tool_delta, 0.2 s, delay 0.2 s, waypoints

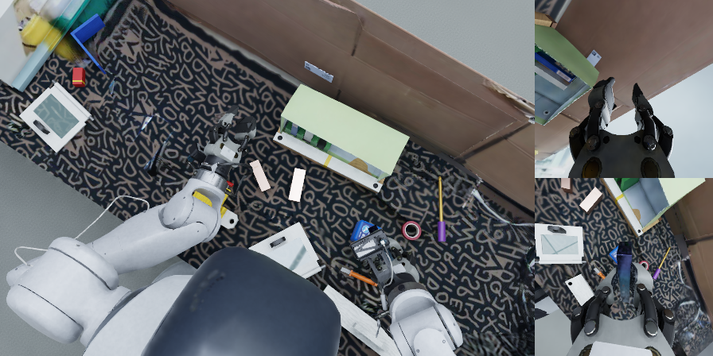R 241 1082 33, -11 78 62, 87 -23 44, 19. L -59 1068 319, 38 12 92, -69 -62 37, 28. Camera 1272, 0 99 17, 100 0 0

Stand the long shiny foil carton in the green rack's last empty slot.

R540492530489519513481 L501528501499488524501
